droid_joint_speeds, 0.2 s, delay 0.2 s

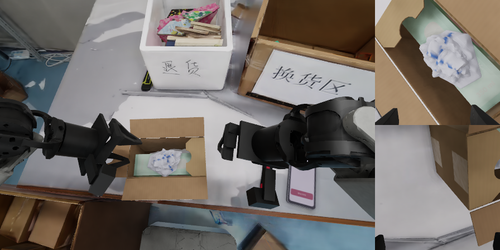R joints -35 -55 56 120 38 30 68, 448 -111 217, 12 34 -93, 4 94 35, 82. L joints 12 54 -33 -121 -19 -4 67, 425 128 219, 10 -57 -82, -69 55 -46, 53. Camera 337 -30 615, 37 8 -92, 10 -99 -5

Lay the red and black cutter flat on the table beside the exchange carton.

[0.21, -0.24, 0.14, 0.00, 0.46, -0.20, 0.05, 0.28, 0.14, -0.30, -0.27, 0.19, -0.69, -0.92, -0.55, 0.03]
